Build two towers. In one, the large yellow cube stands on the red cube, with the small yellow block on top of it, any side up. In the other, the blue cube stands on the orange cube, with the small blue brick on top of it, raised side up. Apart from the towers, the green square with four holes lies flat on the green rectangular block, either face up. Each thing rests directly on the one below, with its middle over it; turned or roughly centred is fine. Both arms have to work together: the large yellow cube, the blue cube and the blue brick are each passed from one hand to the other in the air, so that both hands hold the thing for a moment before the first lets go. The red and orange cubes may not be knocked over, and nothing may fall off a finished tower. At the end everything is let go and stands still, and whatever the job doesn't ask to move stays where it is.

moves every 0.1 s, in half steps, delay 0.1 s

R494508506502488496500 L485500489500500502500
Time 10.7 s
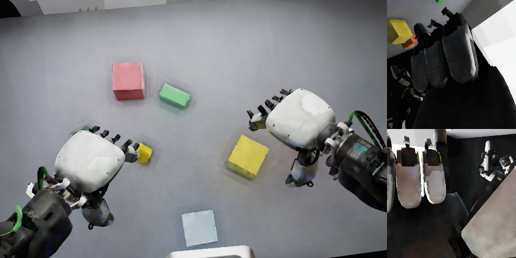C575 R537710297441575469552505415096 L468712284564573477536498593094

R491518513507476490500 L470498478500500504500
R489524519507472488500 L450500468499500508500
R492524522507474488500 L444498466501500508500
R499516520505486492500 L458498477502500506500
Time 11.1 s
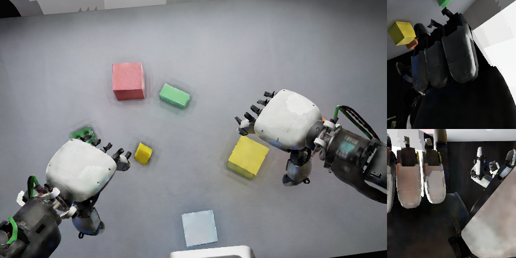C575 R534713297451578462566505425096 L463713279563574476537499593094

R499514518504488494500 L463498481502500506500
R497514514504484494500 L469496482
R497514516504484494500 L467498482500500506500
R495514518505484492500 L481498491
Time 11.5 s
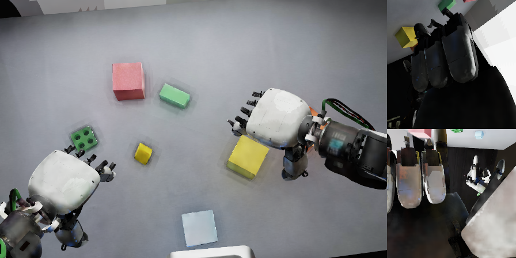C575 R533716299459581458575503433096 L456713275560576476537500593094

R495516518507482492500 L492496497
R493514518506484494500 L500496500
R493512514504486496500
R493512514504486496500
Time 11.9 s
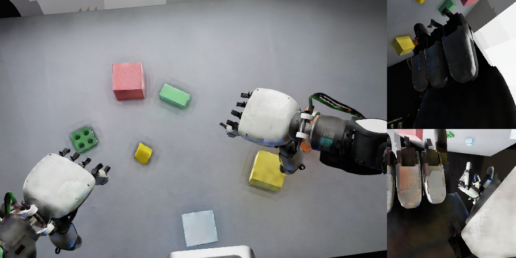C575 R531718301468584457582502443096 L455713274559577476537501593094

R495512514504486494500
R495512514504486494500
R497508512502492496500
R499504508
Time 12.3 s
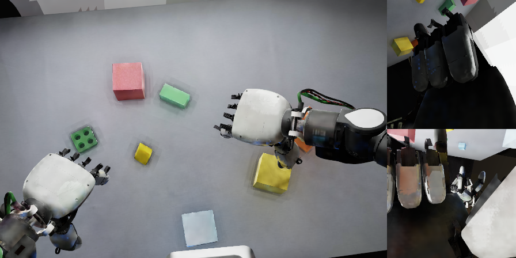C575 R530720302476586456588500452096 L455713274559577476537501593094

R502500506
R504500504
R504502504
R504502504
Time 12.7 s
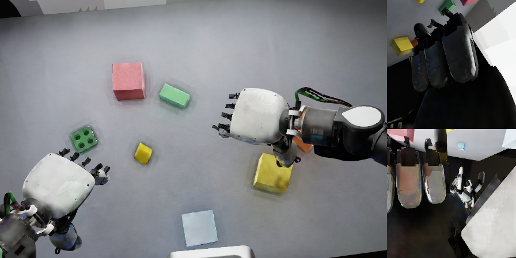C575 R529720303476586456588500452096 L455712274559577476537501593094

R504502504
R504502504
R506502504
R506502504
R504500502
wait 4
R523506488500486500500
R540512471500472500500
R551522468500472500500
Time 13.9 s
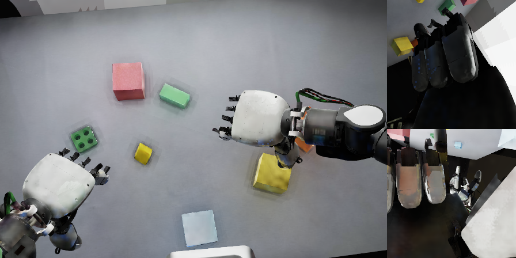C575 R531721301478586454591501458096 L455712274559577476537501593094

R548524477500480500500
R538524481498484500500
R529520484500486500500
R517512491500492500500
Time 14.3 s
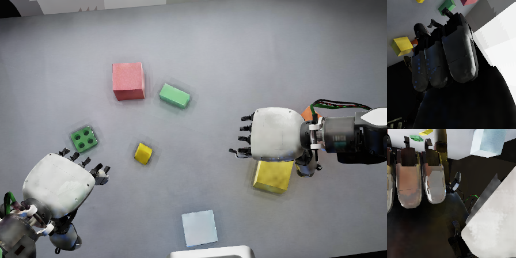C575 R539725296485587452596501472096 L455712274559577476537501593094

R508512497
R504516500
R504520498
R502518496
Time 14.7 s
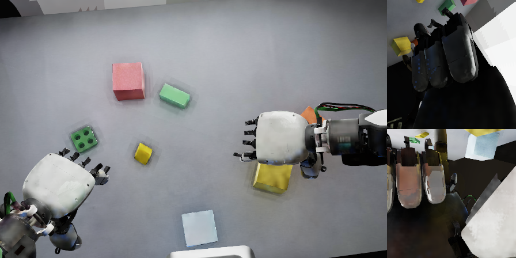C575 R540728295486587452597501474096 L455712274559577476537501593094

R502512498
R500512500498500500479
R500516500500500500479
R500512500500500500485
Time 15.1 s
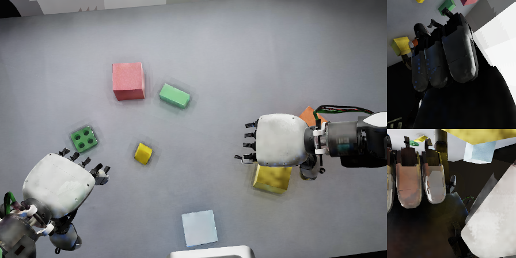C575 R541730295486587452597501474087 L455712274559577476537501593094

R500506498498500500460
R500502500500500500461
R500502502500500500472
R500502500500500500485
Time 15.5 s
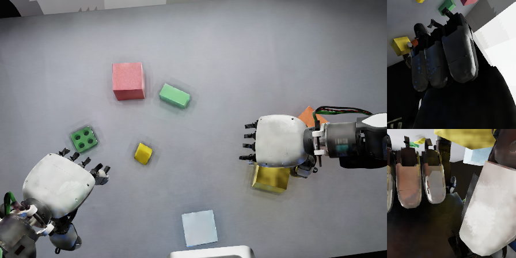C575 R541731295487587452597501474056 L455712274559577476537501593094

R500502500500500500485
R500502500500500500485
R500476500 L509496509491504491500
R500450500498502502490 L521492520481508483500
R493448508489512509490 L515490537481502487500
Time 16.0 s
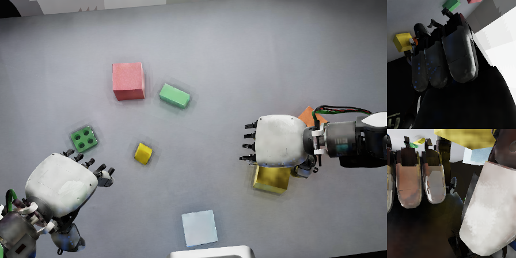C575 R541730295487586451597500474056 L457712274563572470540504592094

R487462511483518517490 L513492543480496493500
R479478511479520518490 L519492542480486495500
R473482514479520518490 L523490542480480499500
R465484515479520518490 L531488538478476500500
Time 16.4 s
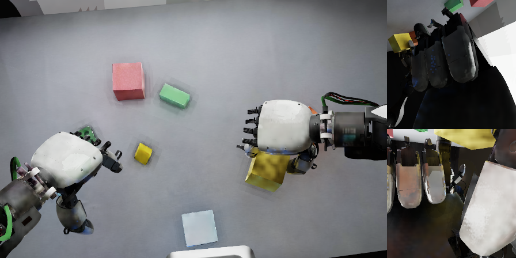C575 R537722296471577443592506462056 L461710280570562463535515592094

R461484515477520518490 L533488541478474502500
R457486515477520518490 L536488535478472502500
R455486517479520518490 L536490533481472507500
R453486517479520518490 L532492530491470509500
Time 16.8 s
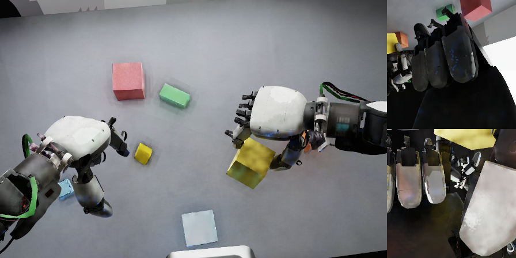C575 R529718299453562437585511448056 L467707287576557469516530594094

R453486517477520518490 L532492526497470510500
R451486518477520518490 L529494518503470510500
R449486518477520518490 L531492516507470509500
R449486516477520518490 L527494512514472507500
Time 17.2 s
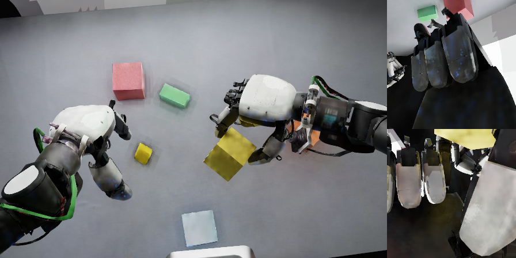C575 R520715302437544436575511434056 L471705293578561488491531595094

R449486514477520518490 L527496512516474505500
R449488514477520518490 L527498508518476501500
R449488514479520518490 L525500508520476499500
R467494506487510511490 L516502499512488501500
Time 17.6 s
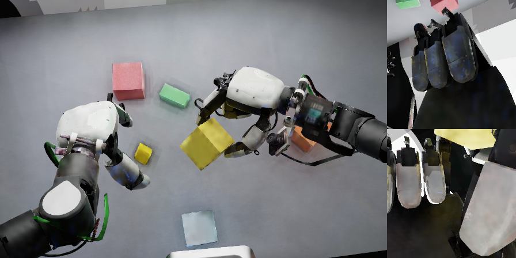C575 R511712306423524441562508422056 L475703297578561513470518594094

R472492504487508509490 L514504497510492501500
R471490508485512511490 L514500503514488497500
R469490508485512513490 L514502503514488497500
R478496502491506507490 L512506497506494498500
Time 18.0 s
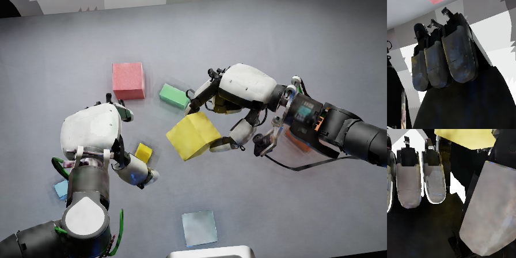C575 R506710308417513446554505416056 L477702299577558527461508592094

R482496501494504506490 L510506499504496498500
R484494503492506505490 L508500503508496497500
R484494503491506507490 L508500503508496499500
R482494501494506506490 L508504499506496498500
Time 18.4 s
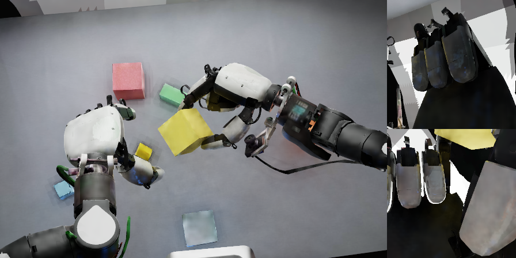C575 R503709309414506450550502414056 L478702300577554534457504590094

R482496501494506506490 L508502501506494496500
R482494501491504507490 L508502501508496497500
R486496499494502506490 L506502498506498498500
R492498499 L504506496
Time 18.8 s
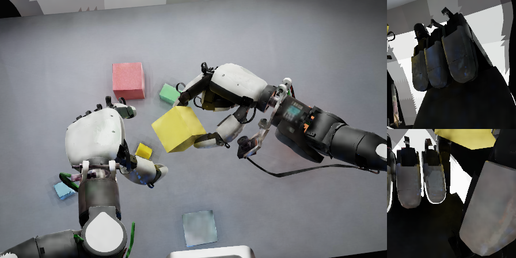C575 R500708309412501453547501412056 L479702301577550540454500589094

L502504496
L502502498
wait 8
L518506507
L529510512
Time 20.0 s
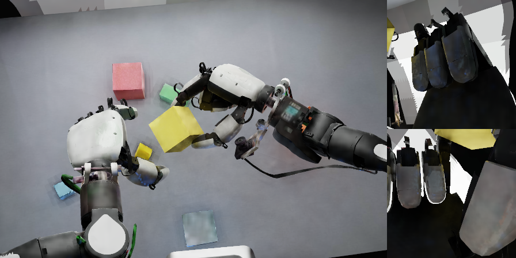C575 R499708309412500453547500412056 L480702300577550540454500589094

L537512513
L527506510
L519504509
L517504511
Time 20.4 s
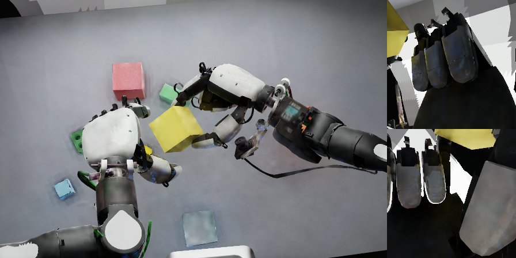C575 R499708309412500453547500412056 L486704302577550539455500589094

L517504511
L515504509
L510502507
L510504507498498500481
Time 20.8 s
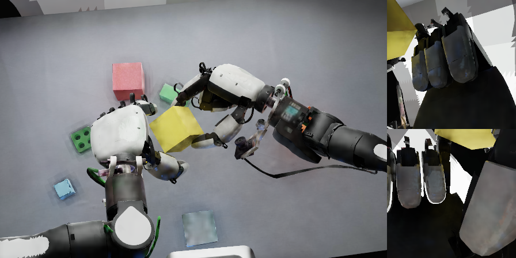C575 R499708309412500453547500412056 L489705303577550539455500589094

L511504509500498500481
L509502509500500500460
L506500506500500500460
L502500504500500500469
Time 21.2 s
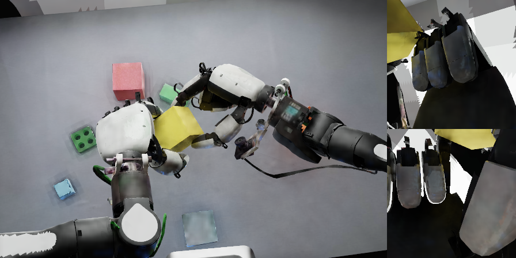C575 R499708309412499453547500412056 L490706304577550540454500589063

L504500500500500500485
L504500500500500500485
L504500500500500500485
hold
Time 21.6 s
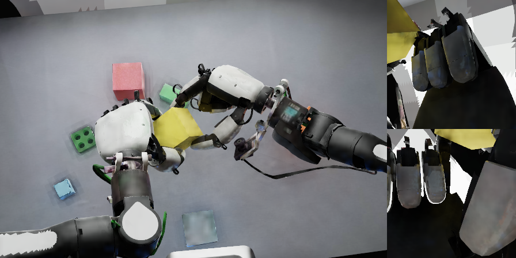C575 R499708309412499452548500412056 L490706304576551540453500588057

hold
hold
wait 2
R502500500500500500534
R502500500500500500534
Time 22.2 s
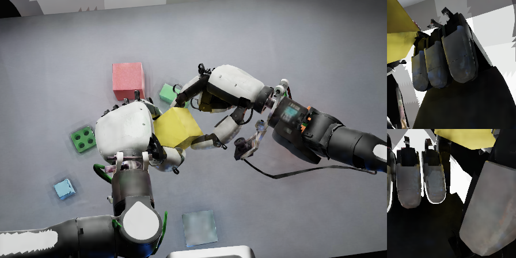C575 R499708309412500453547500412057 L490706304576551540453500588057

R502500500500500500527
R502502498502500498515
R520508507502498498509 L496498502
R537514515502498498506
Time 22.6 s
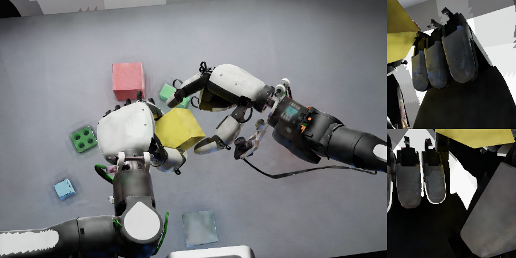C575 R499707309412498453547500412080 L490706304576551540454500589057

R558516530502500498506 L482504521497502508490
R569512537502502496505 L469508542493506516490
R556482532504502496511 L453508563493504520490
R537454521504500496510 L445504572494502522490
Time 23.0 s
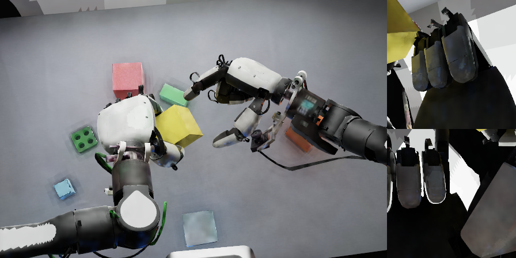C575 R508709314412498453547498412083 L488707308574558534458501591057

R519446511504500498509 L451504563495502518490
R508470503504498498506 L453506563495504518490
R502494494502498498505 L451510565492504522490
R501506492 L455508561495502518490
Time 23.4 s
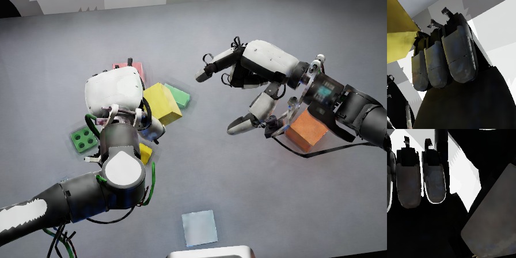C575 R512701318411499454546501411088 L480709319566569528462500592057

R499504492 L459506561495504518490
R498504494 L460508557493506520490
R498504494 L462508557493504516490
R498504494 L475504538497500508490
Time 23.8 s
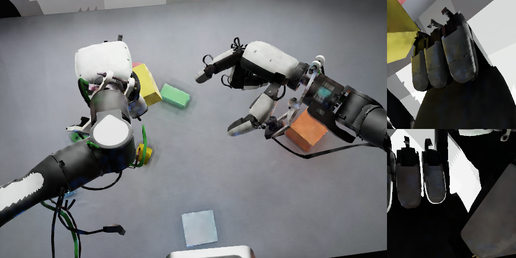C575 R512701317411499454546500411089 L472711329557579521466500594057

R498504494 L480504531497500508490
R498504494 L480504527495502510490
R498504494 L482504529497502508490
R498504494 L484502525497502508490
